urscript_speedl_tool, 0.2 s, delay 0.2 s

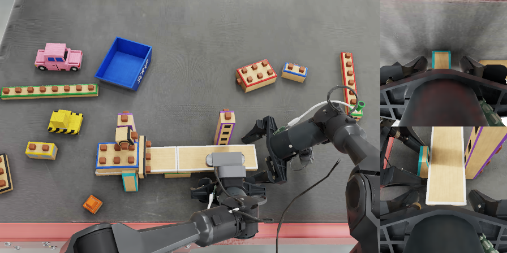R 176 806 336, -62 78 -5, -7 1 100, 84. L 106 819 280, -3 82 57, -100 -1 -5, 54. Camera 840, 3 88 47, 100 -3 0

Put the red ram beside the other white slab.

speedl(in_tool([-0.010, 0.030, -0.091, -0.12, -0.39, -0.11]), a=5) # right
rq_move(0) # right
speedl(in_tool([-0.042, 0.012, -0.094, 0.22, -0.07, 0.28]), a=5) # left
rq_move(92) # left
